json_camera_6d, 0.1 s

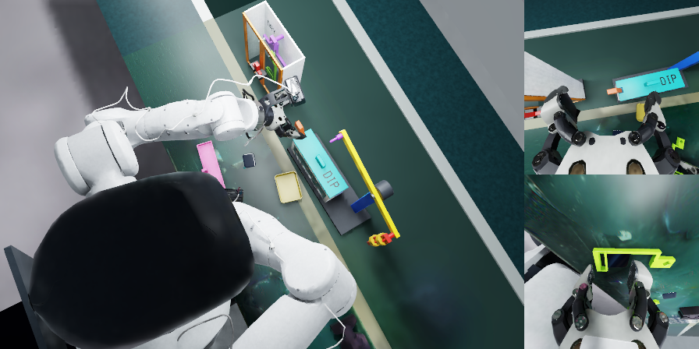R -79 183 1179, -3 24 97, 100 2 3, 62. L 97 -164 1075, 76 -11 64, 32 92 -22, 120. Camera 1213, 0 -23 -97
{"right": {"position": [-0.079, 0.183, 1.179], "rotation": [0.015, -0.970, 0.242, 0.999, 0.022, 0.025], "gripper": 0.062}, "left": {"position": [0.097, -0.164, 1.075], "rotation": [0.571, -0.370, -0.733, 0.318, 0.923, -0.218], "gripper": 0.120}}

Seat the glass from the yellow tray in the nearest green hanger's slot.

{"right": {"position": [-0.079, 0.184, 1.185], "rotation": [0.013, -0.970, 0.241, 1.000, 0.019, 0.023], "gripper": 0.062}, "left": {"position": [0.097, -0.164, 1.075], "rotation": [0.571, -0.370, -0.733, 0.318, 0.923, -0.218], "gripper": 0.120}}
